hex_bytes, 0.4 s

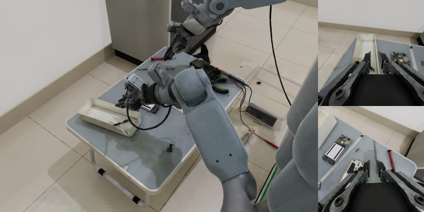R 27 629 857, -58 82 1, 0 -1 100, 19. L -135 628 602, -75 57 34, 41 -1 91, 20. Camera 703, 0 73 68, 100 0 0

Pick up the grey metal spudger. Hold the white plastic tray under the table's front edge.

7ED85C8A982F7AC7E3D4F7E58558058317D07EFCDA
